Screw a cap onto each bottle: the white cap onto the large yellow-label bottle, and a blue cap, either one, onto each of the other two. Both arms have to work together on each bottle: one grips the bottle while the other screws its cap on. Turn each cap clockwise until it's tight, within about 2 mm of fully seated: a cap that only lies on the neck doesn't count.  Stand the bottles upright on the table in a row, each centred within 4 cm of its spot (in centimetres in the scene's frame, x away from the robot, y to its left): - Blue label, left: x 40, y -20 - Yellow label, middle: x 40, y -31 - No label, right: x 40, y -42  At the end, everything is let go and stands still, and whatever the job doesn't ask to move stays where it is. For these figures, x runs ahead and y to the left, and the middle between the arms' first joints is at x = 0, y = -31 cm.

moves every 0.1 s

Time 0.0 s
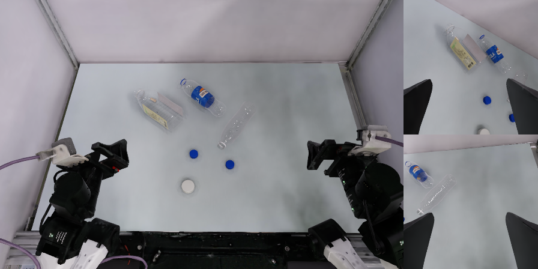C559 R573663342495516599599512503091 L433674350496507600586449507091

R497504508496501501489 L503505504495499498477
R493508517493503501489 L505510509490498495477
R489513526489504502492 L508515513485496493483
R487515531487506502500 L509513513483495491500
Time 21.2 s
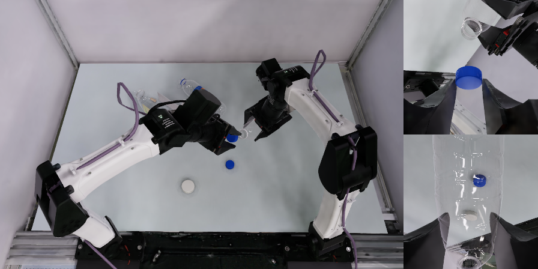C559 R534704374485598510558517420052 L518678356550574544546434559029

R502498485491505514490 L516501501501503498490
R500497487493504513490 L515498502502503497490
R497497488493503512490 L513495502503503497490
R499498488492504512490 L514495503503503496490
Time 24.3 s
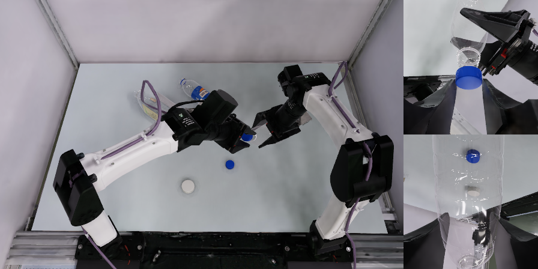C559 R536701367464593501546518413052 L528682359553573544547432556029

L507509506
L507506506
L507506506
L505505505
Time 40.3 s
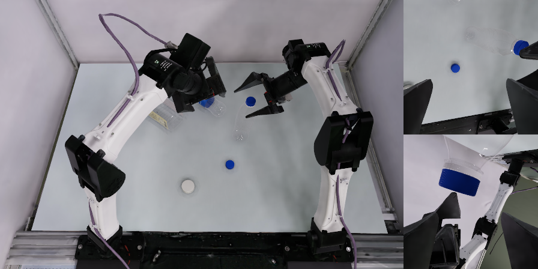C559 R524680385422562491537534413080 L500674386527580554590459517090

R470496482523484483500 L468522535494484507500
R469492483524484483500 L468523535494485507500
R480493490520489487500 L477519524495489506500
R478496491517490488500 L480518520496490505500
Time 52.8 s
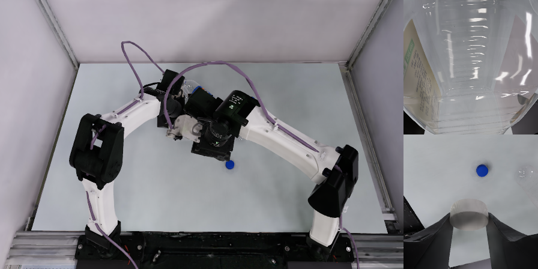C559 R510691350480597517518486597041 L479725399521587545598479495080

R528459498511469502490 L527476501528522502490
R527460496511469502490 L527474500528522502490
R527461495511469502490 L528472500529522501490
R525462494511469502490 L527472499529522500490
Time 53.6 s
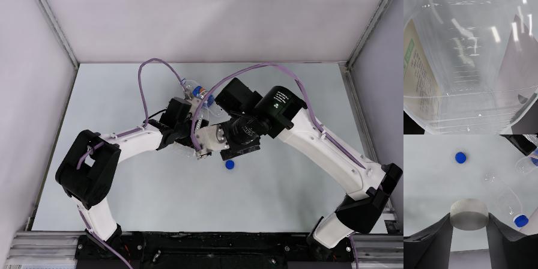C559 R520676350470593520466470589041 L488727387537573557588493453080

R520470489511469502490 L528467490529521498490
R518472489511469502490 L526468488529521497490
R516474488512469502490 L526468485529521497490
R512477488512469501490 L526468482529521496490
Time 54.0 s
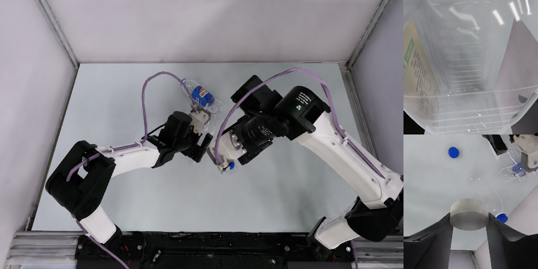C559 R524670349465592520444463574041 L492726380547564561577504437080

R510480488512469501490 L527468480528521496490
R508483490511471501490 L528468477528521496490
R506486491511473501490 L528468475528521495490
R503491492510477502490 L528466474527521494490
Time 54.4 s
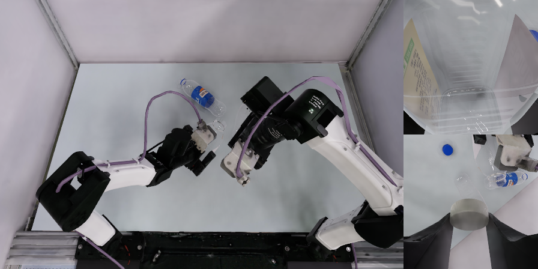C559 R525668348462591518427459554041 L496725371558553562564517425080

R501494492508480503490 L527464477525519494490
R499493494507485504490 L525464482522516493490
R496491498507489505490 L524462486520513492490
R495491500506493506490 L522463488518511492490
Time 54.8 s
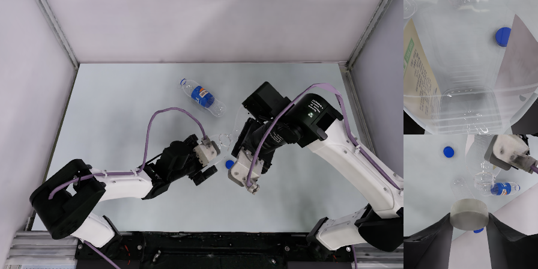C559 R525671347462592515418460541041 L500722363567545559551529419080

R496492500505495506490 L520464490516510492490
R496491499505497507490 L518465492514508492490
R497489498505497507490 L516468493513507492490
R497488498505497507490 L515470493512507492490
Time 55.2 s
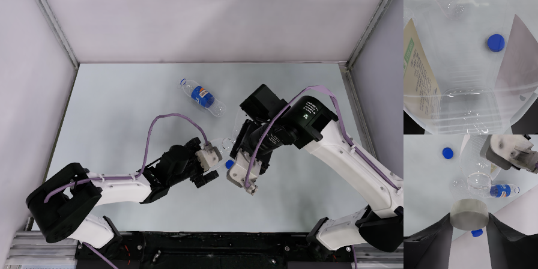C559 R524674348462591515418460540041 L502720360571541557547533418080

R497487498505498507490 L515471492512507493490
R497488499504498507490 L515470492512506493490
R498488498504498506490 L514471494511506492490
R498486497504498506490 L513472497510504492490
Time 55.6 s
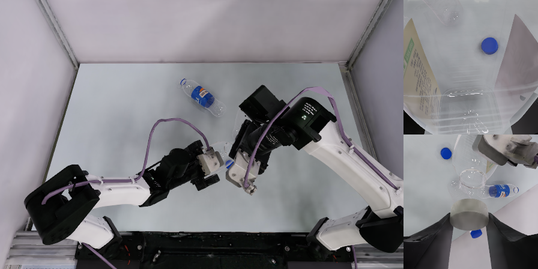C559 R524674348462591515418459540041 L504718358573539556544536418080

R499485497504498506490 L510474500509503493490
R500485496504498506490 L510475500508503493490
R500486496504498506490 L510475500508503493490
R500486496504498506490 L510475500508502493490
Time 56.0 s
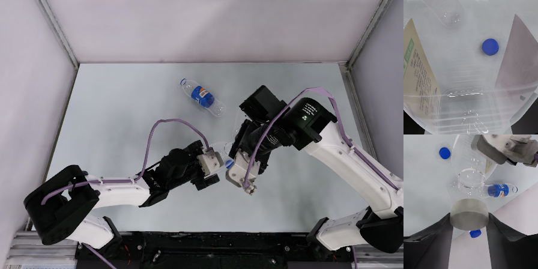C559 R523674348460590516419457539041 L504717358574537556543537418080

R500486496503498505490 L509477500507502493490
R499490497502498504490 L507482500505502494490
R498496499 L503490501503500497490
R498498501 L501497501
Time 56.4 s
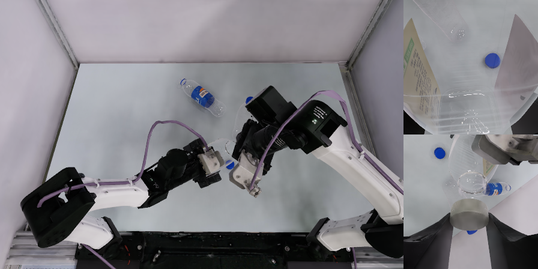C559 R523671347457588517420453537041 L506712358577529556544539419080

R499499502
R499499502 L499502500
L499503500
L499503500
L499502500
L499502500
L500502500
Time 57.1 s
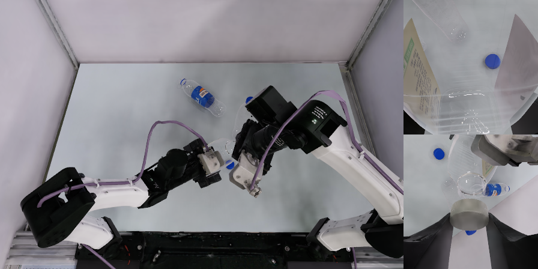C559 R523671347456588517419453536041 L506711358577529556544539419080

L500502499
L500502499
L500502500
L499502500
L499502500
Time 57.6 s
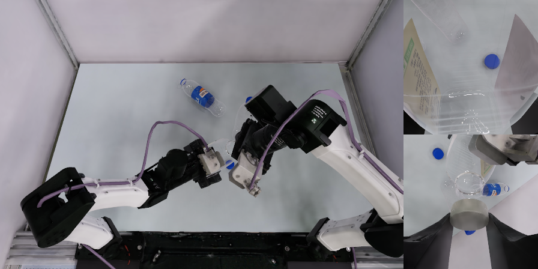C559 R523671347456588517420453536041 L507712357577529556544539419080

L499502500
hold
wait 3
R498506503
R496512506
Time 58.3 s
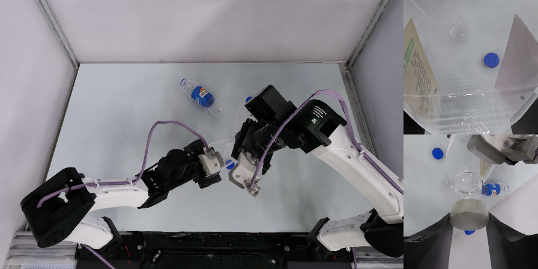C559 R523671348456588518420452536041 L506712357577530556544539419080

R493518507
R492525506
R493525504
R493522503
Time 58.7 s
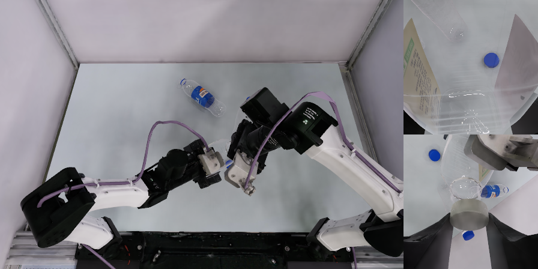C559 R520675350455588518420452536041 L506712357577530556544539419080

R495518503
R495518502
R497516500
R498516500499501497490
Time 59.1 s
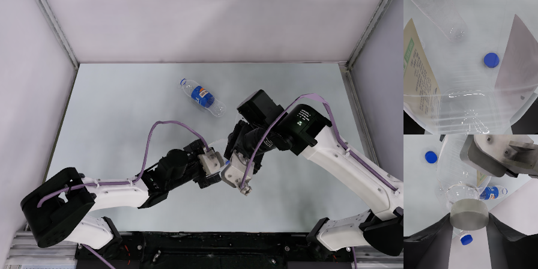C559 R519677351455587518420451535041 L506712357577530556544539419080

R498517500499501497490
R498518500499501497490
R498520500498501497490
R498518500493511500490 L502498500
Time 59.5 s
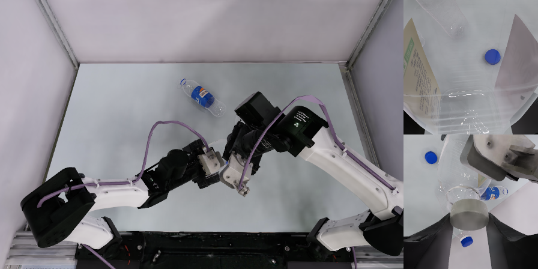C559 R518679351455588519420452536041 L505713358576532557544540419080

R498515500487521502490 L503496500
R497514500483530505490 L503495500501502497490
R496511500481534506490 L504494500501502497490
R495505500481536508490 L506493499501502497490
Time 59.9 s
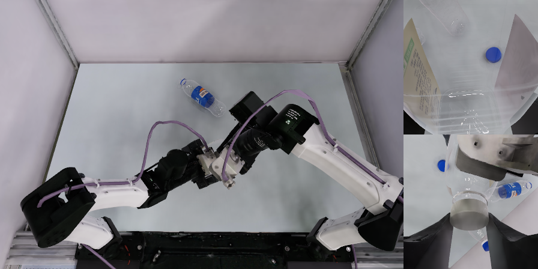C559 R519682351458589517434457561041 L505714358575532558545539420080

R496501499481537509490 L506494499502502497490
R496502498486528507490 L505494499502503498490
R497503498491518505490 L505495499501503499490
R497504499494509502490 L504497498
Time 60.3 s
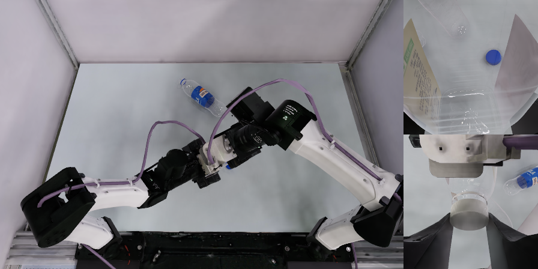C559 R519682350457589518454462580041 L505713358576531557545539420080

R497504500497505501490 L503497499
R496504500498503501490 L503497500
R496504501 L503497500
R496504501 L502497500
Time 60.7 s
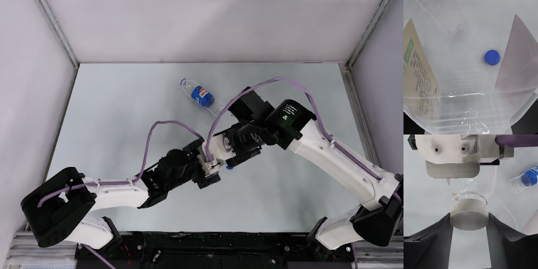C559 R519682350457589518457463583041 L505713358576531557544539419080

R496503501 L502497500
R496503501 L502497500
R496503502 L502496500
R496503502 L502496500
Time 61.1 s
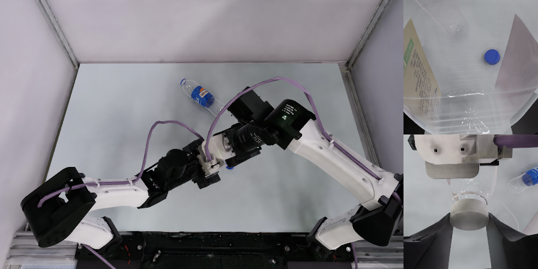C559 R519682350457589517458464583041 L505713358576532556544539419080

R497502502 L502496500
R497502501 L503495501
R498501501 L503495500
R498501501 L503495500
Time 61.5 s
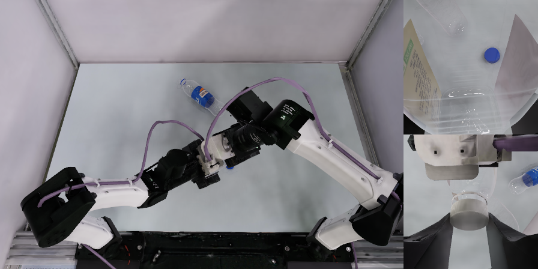C559 R518683350457589517458464583041 L505714358576532556544539419080

L503494501
L504494501
L504493501502500498490
L504494501502500498490
R499500501493513503505 L504494501502500498490
R498500501486526506500 L504494501502500498490
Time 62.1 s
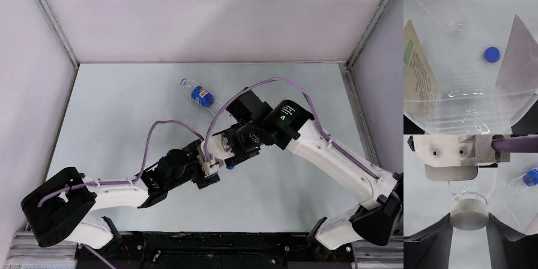C559 R518683350457589517461465585041 L505714358576533556544539419080

R498499502480538509500 L503494501502500498490
R499498502477546510500 L503492501502500497490
R500497502475550511500 L503490501502500497490
R503497503474552511500 L503490501502500497490
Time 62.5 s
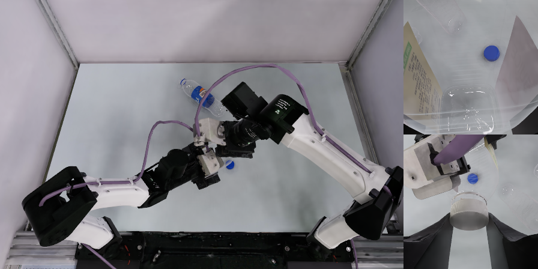C559 R517684349456589516498481598042 L505715358576534556543539419079

R503497504473553511500 L503490501502500497490
R503497505473554511500 L503491501502500497490
R503497505473554510500 L503491501502500497490
R503497506474554510500 L503491500502500497490
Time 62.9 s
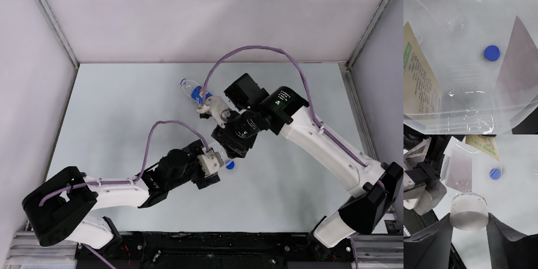C559 R516684348455588514544508589042 L505715358575533557544539419079

R504497506474554509500 L503491500502500497490
R505497506475554509500 L503493500501500497490
R505497506475553508500 L502494500
R506498507475554508500 L501496499
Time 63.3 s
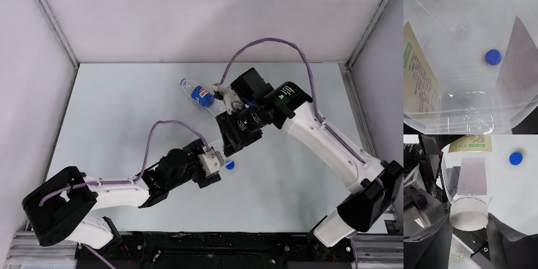C559 R515683347453587514577532555042 L506713358576531557544539419079

R506500507474554508500 L500498499
R507501507474555508500
R507501507474555508500
R507501507474555507500 L500498499
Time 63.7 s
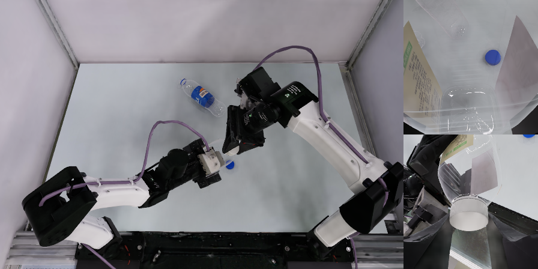C559 R514682347452587514588546512042 L506713358576532557544539419079

R507501507474555507500 L500498499
R507502507473555507500
R509498506480543504500
R512494506487530502500
